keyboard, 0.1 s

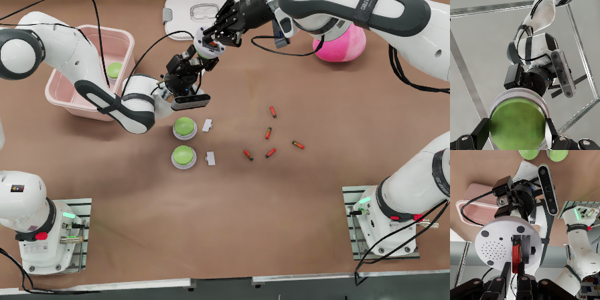R -46 725 605, -81 59 -4, 5 0 -100, 9. L -58 783 614, 50 -86 3, 78 47 41, 67. Camera 1195, -1 92 39, 100 1 0

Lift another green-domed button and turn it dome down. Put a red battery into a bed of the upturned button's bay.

R> a1 x9 L> x39
